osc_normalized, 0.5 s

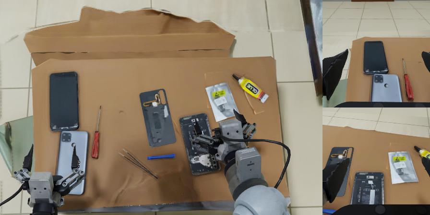R 446 -157 131, 85 9 -52, 9 -100 -2, 92. L 415 220 156, 95 -13 -29, -13 -99 0, 92. Camera 118 16 1211, 32 -4 -95, -14 -99 0

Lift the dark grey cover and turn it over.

[0.132, 0.349, -0.229, -0.038, 0.339, -0.027, -1.00, 0.000, 0.000, 0.000, 0.000, 0.000, 0.000, -1.00]
